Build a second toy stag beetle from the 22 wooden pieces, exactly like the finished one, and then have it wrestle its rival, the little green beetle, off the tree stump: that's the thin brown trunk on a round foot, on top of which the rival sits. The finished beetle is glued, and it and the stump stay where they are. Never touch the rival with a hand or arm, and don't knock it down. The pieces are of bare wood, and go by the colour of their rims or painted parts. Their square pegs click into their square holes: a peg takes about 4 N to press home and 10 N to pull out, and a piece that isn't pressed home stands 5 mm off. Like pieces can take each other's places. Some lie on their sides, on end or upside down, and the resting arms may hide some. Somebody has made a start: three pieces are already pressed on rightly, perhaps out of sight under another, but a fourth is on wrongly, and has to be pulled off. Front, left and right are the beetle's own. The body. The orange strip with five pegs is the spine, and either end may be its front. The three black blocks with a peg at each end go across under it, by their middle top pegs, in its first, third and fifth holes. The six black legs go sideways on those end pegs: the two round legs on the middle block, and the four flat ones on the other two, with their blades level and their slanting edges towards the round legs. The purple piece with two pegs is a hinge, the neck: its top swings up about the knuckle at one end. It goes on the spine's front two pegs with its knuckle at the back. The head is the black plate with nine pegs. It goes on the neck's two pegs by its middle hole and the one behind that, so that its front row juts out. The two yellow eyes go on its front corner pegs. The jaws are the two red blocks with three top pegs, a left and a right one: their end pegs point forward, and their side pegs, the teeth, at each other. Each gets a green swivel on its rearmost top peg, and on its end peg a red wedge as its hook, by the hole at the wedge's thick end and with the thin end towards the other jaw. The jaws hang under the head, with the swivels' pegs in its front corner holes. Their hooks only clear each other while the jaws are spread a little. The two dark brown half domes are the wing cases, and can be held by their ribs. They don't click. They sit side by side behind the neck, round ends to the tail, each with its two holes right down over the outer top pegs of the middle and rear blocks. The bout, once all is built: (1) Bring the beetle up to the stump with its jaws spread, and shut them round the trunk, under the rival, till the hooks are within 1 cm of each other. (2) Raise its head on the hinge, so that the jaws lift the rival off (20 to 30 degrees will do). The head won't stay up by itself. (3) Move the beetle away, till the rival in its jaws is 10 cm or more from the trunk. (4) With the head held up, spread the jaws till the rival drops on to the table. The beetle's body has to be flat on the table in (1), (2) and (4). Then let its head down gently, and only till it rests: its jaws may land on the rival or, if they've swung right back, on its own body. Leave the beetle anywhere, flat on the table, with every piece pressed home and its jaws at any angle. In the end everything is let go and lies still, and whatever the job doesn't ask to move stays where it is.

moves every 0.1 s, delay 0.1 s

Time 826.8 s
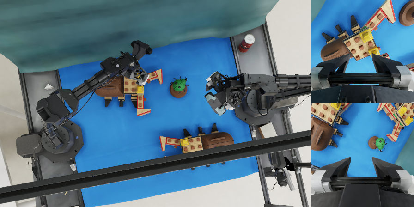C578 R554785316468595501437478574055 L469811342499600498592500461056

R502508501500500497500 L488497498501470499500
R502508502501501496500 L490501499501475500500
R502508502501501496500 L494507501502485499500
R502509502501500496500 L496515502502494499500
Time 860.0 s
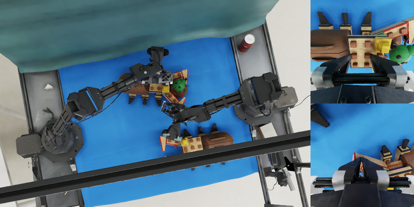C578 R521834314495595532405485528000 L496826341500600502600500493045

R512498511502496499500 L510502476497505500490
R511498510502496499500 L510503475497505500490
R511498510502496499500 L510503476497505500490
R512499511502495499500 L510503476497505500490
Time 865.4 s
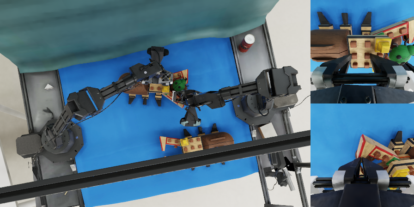C578 R531834330487594532401485504000 L496826341500600502600500493045

R504502502 L511502476497505500490
R502501501 L510503476498505501490
R502500501 L511502476498505500490
R502501501 L510502477498505500490
R503501501 L510502475497505500490
R503501501 L511502475497505500490
R503501501 L510502476498505500490
R502501501 L510502476498505500490
R502501501 L511502476498505500490
R502501501 L511502476497505500490
R502501501 L510502476497505500490
R503501501 L510502476498505500490
R502501501 L510502477498505500490
R502501501 L511502477498505500490
R502500501 L510502475497505500490
L511502475497505500490
R502501500 L511502475497505500490
R503502501 L511503475497505500490
R502501501 L510504476497505501490
R503502500 L510502476498505500490
R502501501 L510503476497505500490
R503501501 L510503476497505501490
R503501501 L511502476498505500490
R503501501 L510502476498505500490
R502501501 L511502476498505500490
R503501501 L510503476498505501490
R502501501 L511503476498505500490
R503501501 L511502475497505500490
R503501501 L510503476498505501490
R502501501 L511503475498505500490
R502501500 L511502476498505500490
R503501500 L510502476498505501490
R503501502 L511502476498505500490
R504502501 L511502475497505500490
R503501501 L509503476497505501490
R502501501 L510502477498505500490
R502501501 L510502476498505500490
R502501500 L510502476498505500490
R503501501 L510503475497505501490
R503501501 L512501476498505500490
R503501501 L510502476497505500490
R503501501 L511502476498505500490
R502501500 L510502476498505500490
R503501501 L510503476497505500490
R504502502 L510502475497505500490
R502500501 L510504476497505501490
R502501501 L511503475497505500490
R502501501 L510502476497505500490
R503501501 L510503476498505501490
R502501501 L510503476498505501490
R502501502 L510502476498505500490
R503501501 L511503475497505500490
R502501500 L511502476498505500490
R502501501 L510502476498505500490
R503501500 L511501476498505500490
R503501501 L511502476498505500490
R502501501 L511502476498505500490
R502501501 L510502475497505500490
R502501501 L511502476498505500490
R503501502 L511502476498505500490
R503501502 L510502476498505501490
R503501502 L511502475498505500490
R502501501 L510502477497505500490
R503501501 L511502476498505500490
R503501501 L511502476498505500490
R503502501 L510502476497505500490
R503501501 L511503476497505500490
R502501501 L511502475497505500490
R502501501 L510503476497505501490
R503501500 L510503476497505500490
R502502500 L510503476498505501490
R503501501 L510502476498505500490
R503501502 L510502477498505500490
R502495493 L511502476498505500490
R503489484 L510502476498505500490
R502480473 L510503476497504500490
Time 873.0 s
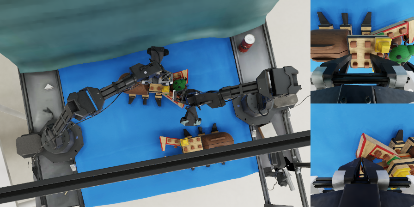C578 R532833330488594532401486504000 L496826341500600502600500493045

R499473464 L510503477498505500490
R491468472500502496500 L510503476498505501490
R485466483501504491500 L511503476497505500490
R479475490501508483500 L510502476497505500490
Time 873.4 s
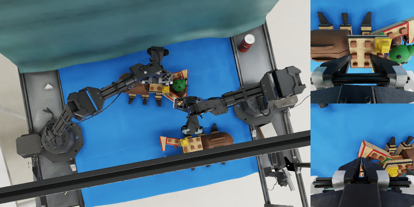C578 R532824320491594532401489505000 L496826341500600502600500493045

R475485490501509478500 L511501476498505500490
R475494488500510475500 L511503475497505501490
R477498487500510474500 L510503476498505501490
R480504485499508474500 L510502476497505500490
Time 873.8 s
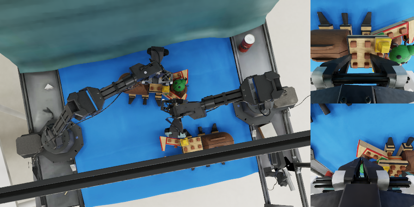C578 R524819316519592533402514516000 L496826341500600502600501493045

R482507483498507474500 L511502476498505500490
R487521487497505480500 L511503476498505500490
R491534492498503486500 L510503476497505500490
R500535500498501493500 L510502476497505500490
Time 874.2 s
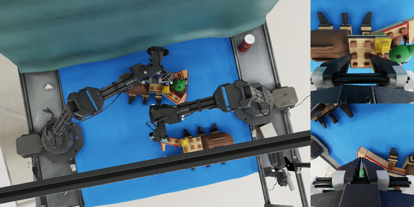C578 R519824310546584530411540524000 L496826341500600502600501493045

R507531508499500497500 L510503476497505500490
R512522513 L510502477498505500490
R515518515 L511502476498505500490
R511508509 L510502476498505500490
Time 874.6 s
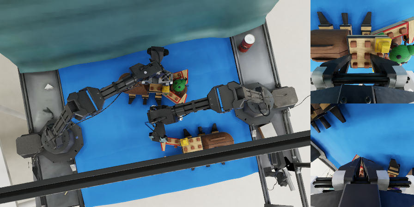C578 R520835312549582528413544524000 L496826341500600502600501493045

R507500505 L510503476498505501490
R502494501 L510502477498505500490
R501492501 L511502476498505500490
R501493500 L510502476498505500490
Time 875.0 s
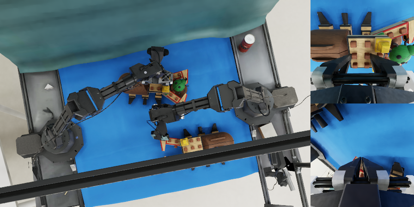C578 R522838314550582529414544524000 L496826341500600502600501493045

R502493500 L511503475498505501490
R501492501 L510503476498505501490
R501492501 L510503475498505501490
R502494501 L510502476497505500490
R502496500 L510502477498505500490
R501495501 L511502476498505500490
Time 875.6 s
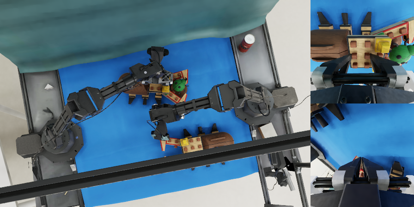C578 R522838314550582529413544524000 L496826341500600502600501493045

R502495500 L511503476498505500490
R501495502 L511502475497505500490
R501495501 L511502476498505500490
R501495501 L511503475497505500490
R501495500 L510502476497505500490
R501495500 L511502476498505500490
R501495501 L510502477498505501490
R500495501 L510504475497505501490
R501495501 L510502476498505500490
R501495501 L510504475497505501490
R501496500 L510502476498505500490
R501495500 L511502476498505500490
R502496500 L510502476498505501490
R502495501 L511502475498505500490
R503496503499498500500 L510502477498505500490
R505497504500496499500 L511503477498505500490
R506497504500496499500 L511502476498505500490
R506498504500496499500 L510502476497505500490
R507498504500494500500 L510502476498505501490
